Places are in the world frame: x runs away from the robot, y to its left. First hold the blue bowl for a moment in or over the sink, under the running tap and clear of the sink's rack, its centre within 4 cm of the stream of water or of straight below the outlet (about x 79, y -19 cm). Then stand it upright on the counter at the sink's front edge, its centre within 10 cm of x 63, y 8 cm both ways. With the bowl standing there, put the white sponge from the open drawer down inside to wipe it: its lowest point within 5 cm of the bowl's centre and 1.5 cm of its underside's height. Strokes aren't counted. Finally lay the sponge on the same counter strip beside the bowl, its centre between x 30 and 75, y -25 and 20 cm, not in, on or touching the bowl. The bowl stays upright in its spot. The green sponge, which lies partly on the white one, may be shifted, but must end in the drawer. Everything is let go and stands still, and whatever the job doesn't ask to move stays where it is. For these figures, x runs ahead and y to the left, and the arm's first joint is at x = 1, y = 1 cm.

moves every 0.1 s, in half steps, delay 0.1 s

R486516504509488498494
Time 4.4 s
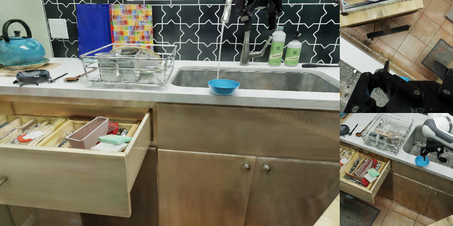C523 R565513426513596475410501456089e639439357

R474532511515474498494
R462548516524464497489
R457556518526458495494
R456558520529454494489
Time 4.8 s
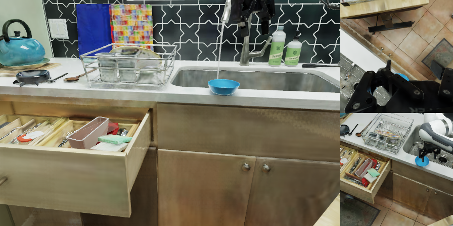C523 R560518427516597485417505445076e638440357

R458556523529454494495
R461554526529454494490
R461552526529454494494
R465550525528454496488
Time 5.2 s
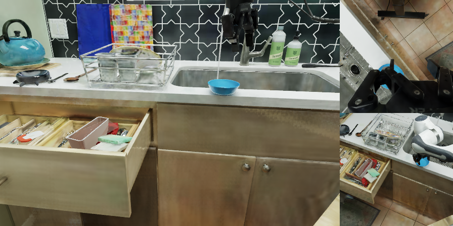C523 R554525429520598500429515431069e636440358

R467548526528452496493
R472546525528452496488
R474542525529452494495
R474548532526456495493
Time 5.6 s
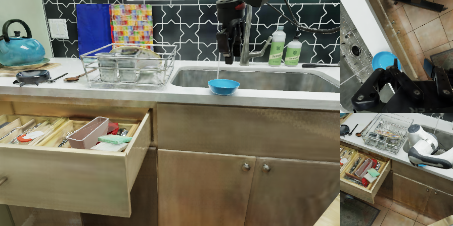C523 R548533432520596518446526420055e634440358

R475552534524462497500
R479552535520468498500
R484542531513476498500
R488532528511478497500
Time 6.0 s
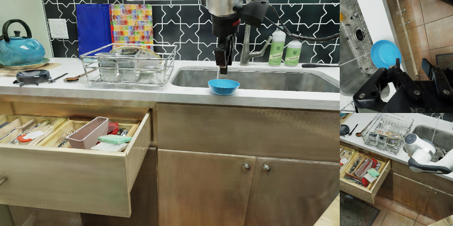C523 R545541437517593532461536415051e633440358

R490524526511480497500
R494518527511480497500
R497516524511484499500
R497514522509484498500
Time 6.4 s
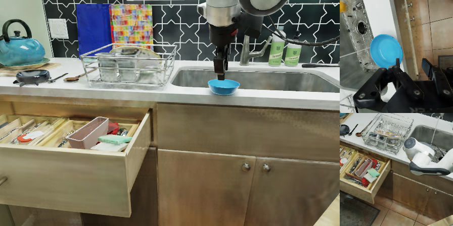C523 R543545439516592537467540414051e631440360

R499514523509486498500
R499512525509486498500
R499512525509488498500
R500508521506490500500
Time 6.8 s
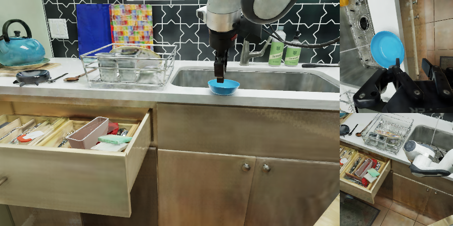C523 R543547441514590541472543414051e631441361

R500504515504492501500
R500500513504494501500
R501498511
R501496511
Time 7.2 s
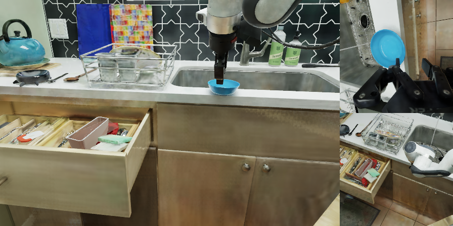C523 R543548442513590542474544414051e630441361

R501496511
R501496511
R501496511
R501496511
R503498509
R504498507
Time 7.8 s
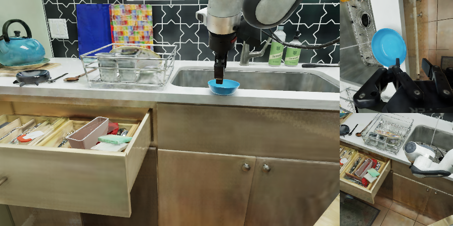C523 R542548443513589543475545414051e630441361

R503498503
hold
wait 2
R510520509
R516536517
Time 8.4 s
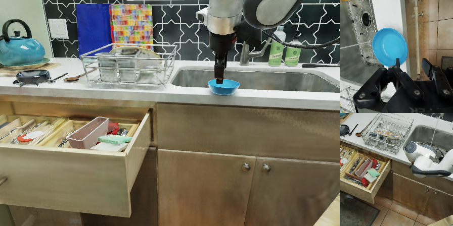C523 R543548443512589543476545414051e630441361

R517542520
R515548521
R511544518
R506540514
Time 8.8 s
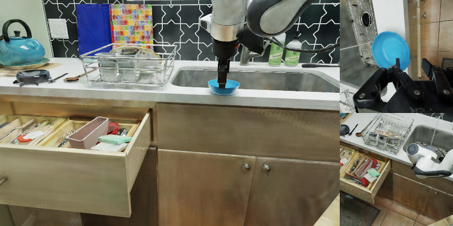C523 R546553446512589544477545414051e630441363

R504534514
R503528511
R500520508499506502500
R500520508499506502500
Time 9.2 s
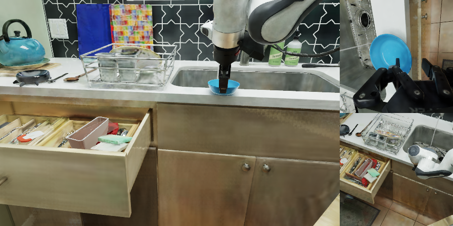C523 R547558448512589543478545414051e628441365

R498520508501506502500
R497522510
R497522510
R498516508
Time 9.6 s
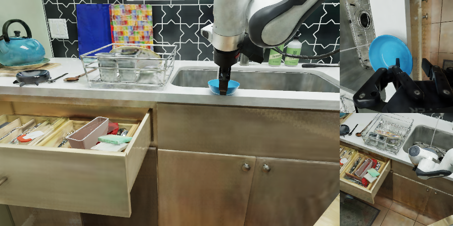C523 R547560449512589544478545414051e627442366

R496512505
R497506503499506502460
R495504503499506502460
R495504503499506502460
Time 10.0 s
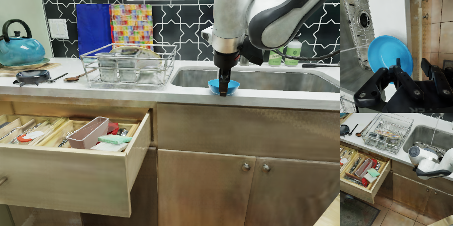C523 R548561449512589543478545414043e627442367

R495504503499504502462
R495504503499504502471
R495504503499504502481
R495504503499506502491
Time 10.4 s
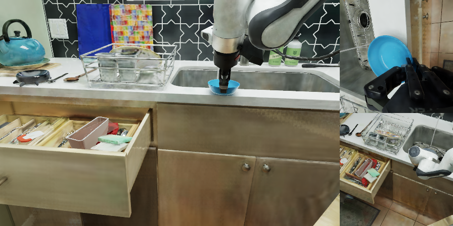C523 R548561449512589543478545414003e627442367

R495504503
R495504503
R495504503
R495504503
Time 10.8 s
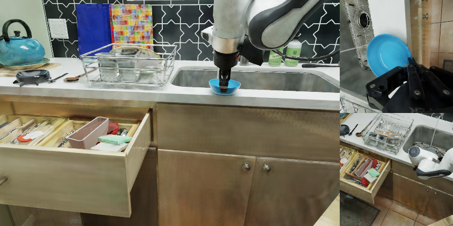C523 R548561449512589543477545414003e627442367

R495504503
R495504503
R496504501
R496504501
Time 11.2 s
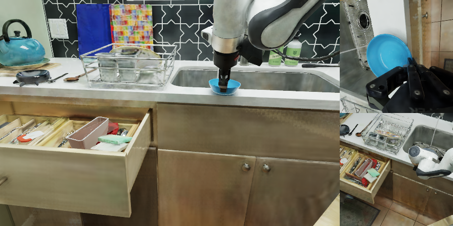C523 R547561449512589543475545414003e627442367

R498504499
R501504498
R501504498
R501504498
R501504498
R501504498
R501504498
R501504496
R503504497
R503504497
R503504497
R503504497
R504478507
R506452516
R508444544
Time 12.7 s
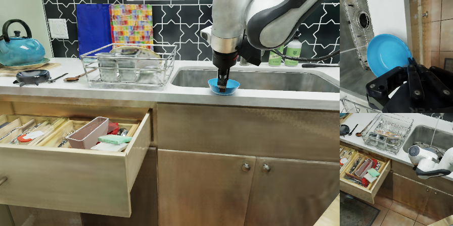C523 R547561450512589543475545414003e626442368

R513438569
R514446573
R515460582
R512474585
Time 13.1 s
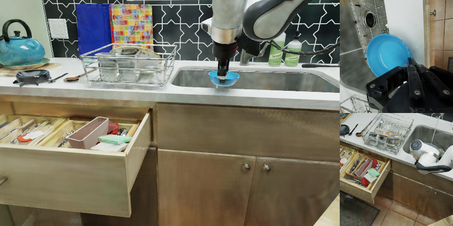C523 R548555459512589544474546415003e627442369

R510482591
R505486566
R502488570
R498488575
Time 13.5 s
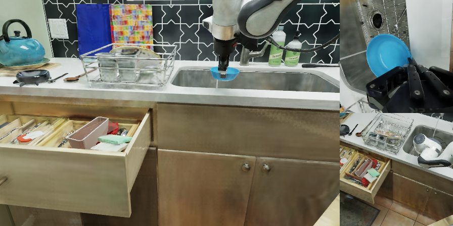C523 R552554472514589544474546415003e624444375

R499486587
R498486570
R496488574
R495490578499494502497
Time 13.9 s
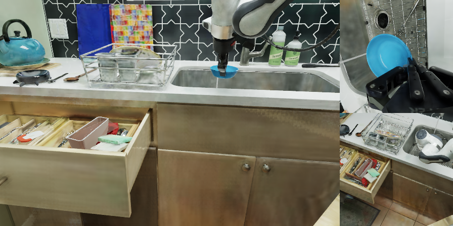C523 R553555482515589543474546415003e622446380

R496490591499494504497
R493488571499494504497
R493490577499494504497
R494492582501494504497
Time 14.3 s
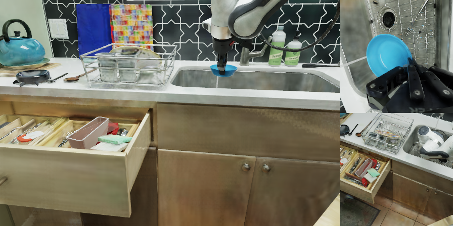C523 R555556494515589543474545415003e620450387

R493492594501494504497
R492490575501494504497
R493492579499494504497
R492494583499494504497
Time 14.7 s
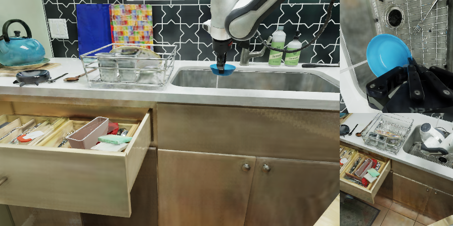C523 R557558504515589543474546415003e618453392

R492494589501494504497
R492490575501496504497
R492490569501496504497
R490488562501494504497
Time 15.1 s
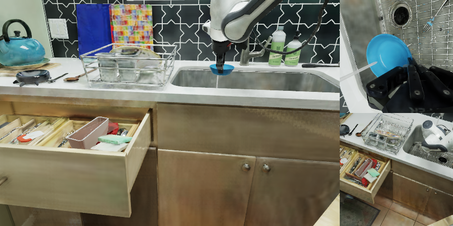C523 R558560514515589543474545415003e616458399

R490484555501494504497
R489482549501494504497
R489482543
R489480536
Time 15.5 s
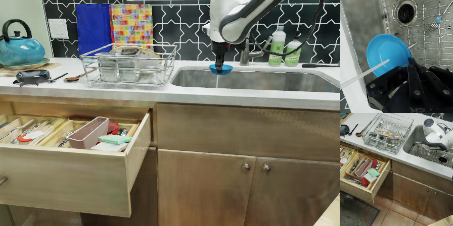C523 R558561521514589543474545415003e615461403

R490480533
R491478529
R492478527
R492478527
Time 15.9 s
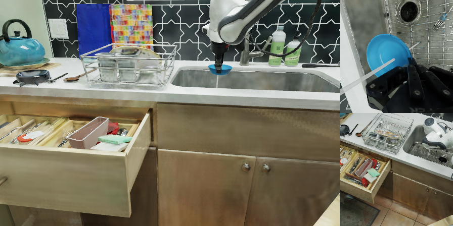C523 R558562525514589543474545415003e615463406

R492478520
R492476514
R491476510
R492474506
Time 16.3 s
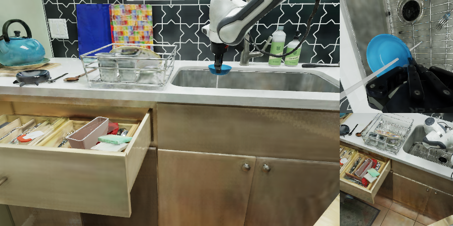C523 R558563527514589543474546415003e614465407

R492472506
R493472504
R493474504
R493474504
R493474504
R493474504
R493474502
R495474503
R495476503
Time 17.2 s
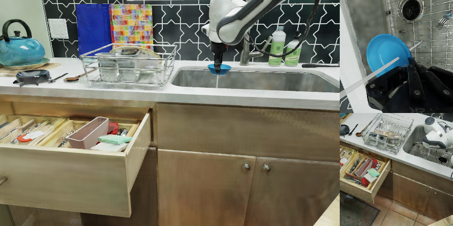C523 R558562528513589544475545415003e614465407

R498480501
R498482499
R498482499
R498482499
R498482499
R498482499
R498482499
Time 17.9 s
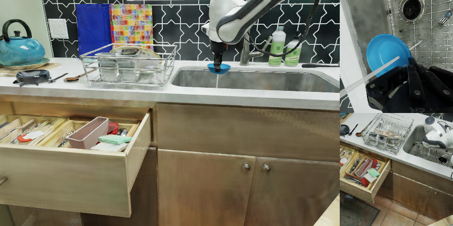C523 R557561528512589544475545414003e614465407

R500484500
R503486497
R504490495
R504494493
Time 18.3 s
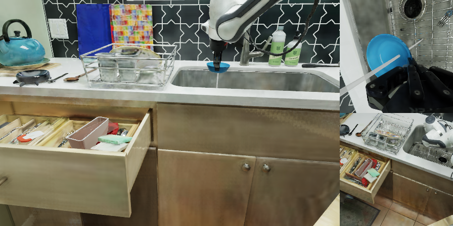C523 R557560529511589544475545414003e614465407

R504494493
R504494493
R504494493
R504494493
R504496493
R504496493
R504496493
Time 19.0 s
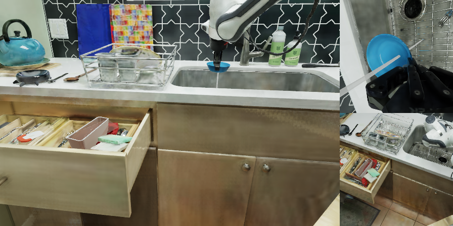C523 R557560529512589544476545414003e614465407

R502498492
R502498494
R502500494
R502500494
R502500494
R502500494
R502500494
R502500494
R502500494
R491494466
R483488438
R476482413
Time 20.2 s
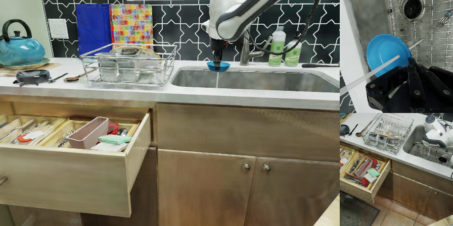C523 R556559527512589543476545414003e614463405

R474478398
R478476393
R482478394
R484480395
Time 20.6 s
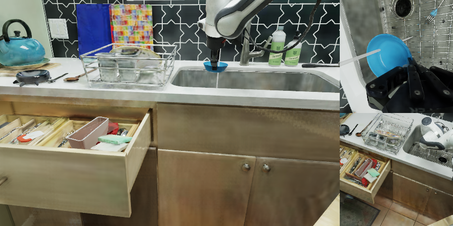C523 R551556515511590542477544413003e614459399

R485482397
R484484399505504497497
R484484401505504497497
R484486401505504497497
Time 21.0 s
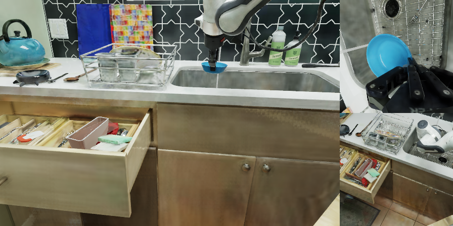C523 R546554500511590541476543413003e616453391

R483486403505502497497
R483488405507502498497
R482490407507502498497
R482492407507502498497
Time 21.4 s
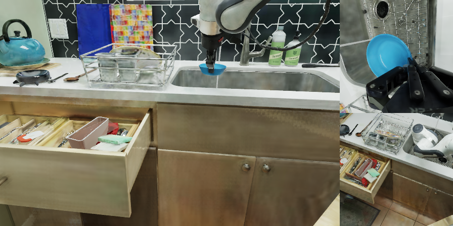C523 R542553485512591540476542412003e617449384

R480494408506502500497
R480496408508502500497
R479496410508502500497
R480500413509502498497
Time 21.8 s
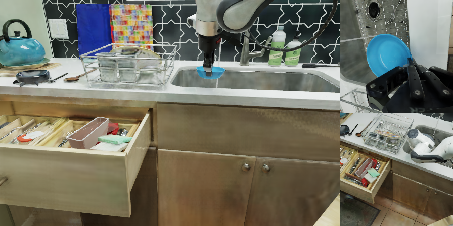C523 R537553470512591540476542412003e618447378

R482502421509502498497
R484502435508502500497
R489502453508502500497
R495510474508502500497
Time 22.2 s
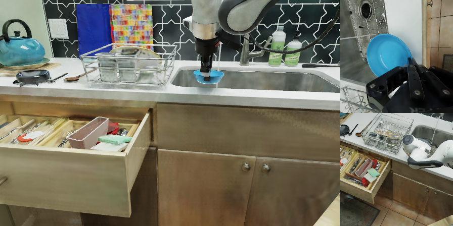C523 R534554457512591540476542412003e619445374

R498516487508502500497
R499522496508502500497
R496522499508502500497
R491522502508502502497
